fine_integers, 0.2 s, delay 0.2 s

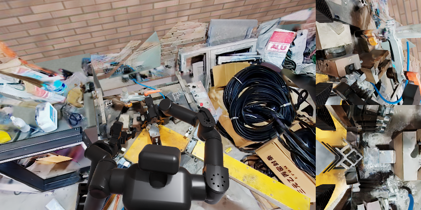R 439 66 81, 9 2 -100, 32 -95 1, 96. L 377 226 170, 80 -12 -58, -16 -99 -1, 105. Camera -111 1 1328, 50 3 -87, 8 -100 1
43885,6584,8089,-30891,-5022,-1486,9588,37668,22588,17032,27330,-2220,13997,10520

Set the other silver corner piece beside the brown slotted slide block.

42052,4878,17241,-30871,-5048,-1604,9489,37668,22589,17032,27330,-2220,13997,10520
